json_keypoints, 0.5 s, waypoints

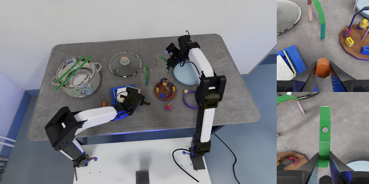R 503 -217 139, 35 35 -87, 72 -69 1, 13. L 316 -20 111, 75 -33 -57, -40 -92 2, 19. Camera -118 -3 891, 50 -2 -87, -7 -100 -2
{"right": {"points": [460.5, -259.3, 243.4, 490.8, -205.7, 139.1, 514.9, -228.7, 139.6]}, "left": {"points": [225.9, 19.8, 179.5, 308.4, -38.1, 111.5, 323.8, -2.4, 110.8]}}

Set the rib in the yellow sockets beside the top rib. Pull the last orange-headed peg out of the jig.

{"right": {"points": [474.0, -251.7, 203.7, 513.5, -205.7, 99.7, 526.3, -221.0, 99.7]}, "left": {"points": [187.6, 6.2, 112.3, 285.6, -55.2, 78.7, 294.6, -37.4, 78.4]}}
